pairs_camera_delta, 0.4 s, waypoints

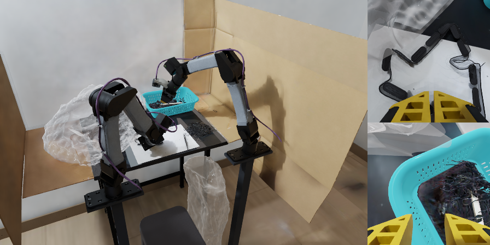R -111 -124 1448, -57 58 58, 7 -67 74, 26. L -167 82 1294, -29 12 95, 83 -46 31, 0. Camera 796, 0 -84 -54

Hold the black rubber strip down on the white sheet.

R: position x=-27 y=+79 z=-90 rotation rx=-8.4 ry=+21.7 rz=+10.1 | L: position x=-2 y=+10 z=+5 rotation rx=-0.5 ry=-0.5 rz=+0.2
